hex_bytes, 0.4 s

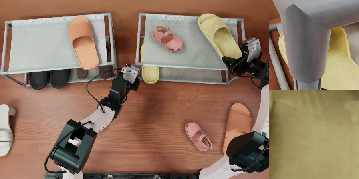R 402 735 362, -41 55 73, 88 2 48, 80. L 9 844 340, 46 31 83, 87 0 -49, 12. Camera 969, 0 96 28, 100 0 0

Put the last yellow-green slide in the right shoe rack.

84E8017CF8008008004EE800800800800800800FFA
